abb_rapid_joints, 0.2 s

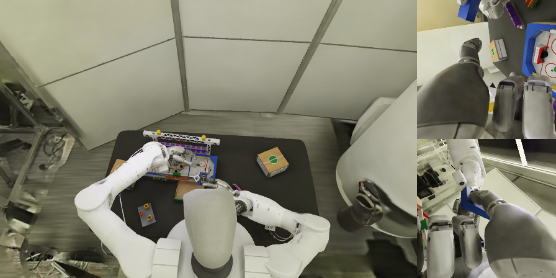R joints 58 -45 -1 104 2 3 12, 369 52 218, -10 88 47, -47 -46 75, 11, tips -45 -81 193, -43 -98 193, -28 -73 99, -8 -77 94, 10 -84 84. L joints 91 -56 -7 90 -25 24 -21, 472 109 211, -36 -79 -50, 77 6 -64, 73, tips -60 51 197, -59 138 196, -28 77 99, -7 79 94, 11 85 83. Camera -85 15 1320, 54 2 -84, 7 -100 2
T_ROB_R: MoveAbsJ [58.3,-45.5,-0.9,104.2,2.1,3.3,12.2], vmax, fine, tool0;
T_ROB_R: g_MoveTo 11.0;
T_ROB_R: Set_thumb [-45.0,-81.1,192.9];
T_ROB_R: Set_index [-42.6,-98.1,193.2];
T_ROB_R: Set_middle [-28.3,-73.2,99.3];
T_ROB_R: Set_ring [-8.3,-77.1,94.1];
T_ROB_R: Set_little [10.2,-84.5,84.1];
T_ROB_L: MoveAbsJ [90.7,-55.5,-7.3,89.5,-25.3,24.5,-20.7], vmax, fine, tool0;
T_ROB_L: g_MoveTo 73.4;
T_ROB_L: Set_thumb [-60.2,51.1,196.9];
T_ROB_L: Set_index [-59.0,137.6,195.7];
T_ROB_L: Set_middle [-28.2,76.7,99.1];
T_ROB_L: Set_ring [-7.4,79.1,93.9];
T_ROB_L: Set_little [11.2,85.4,83.4];

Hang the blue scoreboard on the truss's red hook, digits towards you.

T_ROB_R: MoveAbsJ [65.6,-45.8,-3.5,100.5,-8.6,0.8,4.5], vmax, fine, tool0;
T_ROB_R: g_MoveTo 0.0;
T_ROB_L: MoveAbsJ [93.4,-51.3,-7.6,90.5,-22.8,21.9,-30.2], vmax, fine, tool0;
T_ROB_L: g_MoveTo 75.6;
T_ROB_L: Set_thumb [-60.1,51.3,196.9];
T_ROB_L: Set_index [-58.9,137.3,195.7];
